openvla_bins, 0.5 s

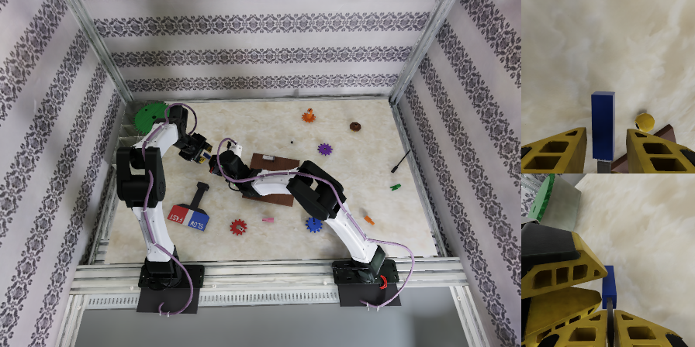R -170 -50 1058, -59 -38 71, 67 25 70, 3. L -205 -71 1077, 39 26 88, 55 -83 0, 24. Camera 957, -1 -50 -87

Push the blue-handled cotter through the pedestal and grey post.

126 123 128 129 125 118 0 120 124 111 130 132 140 67
